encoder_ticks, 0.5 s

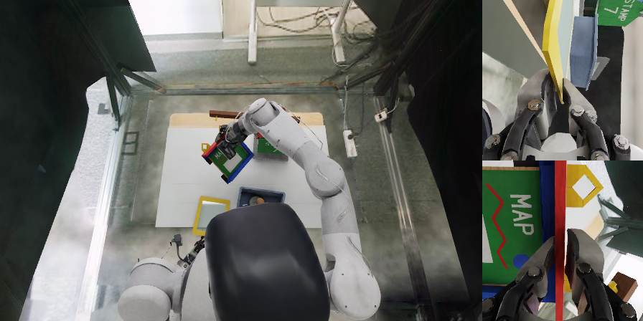R joints 0 -90 -23 -37 -88 -43 -46, 538 113 239, -4 70 -72, 53 62 57, 9. L joints 135 -87 -91 -83 -1 -45 -35, 199 164 5, 82 -55 -14, 12 -8 99, 5. Camera 29 17 1239, 39 1 -92, 0 -100 -1
2047,1023,1786,1622,1044,1554,1529,9,3581,1062,1007,1103,2035,1536,1648,5

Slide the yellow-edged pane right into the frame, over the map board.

2047,1023,1786,1622,1044,1554,1529,0,3657,1081,995,947,2032,1612,1642,0
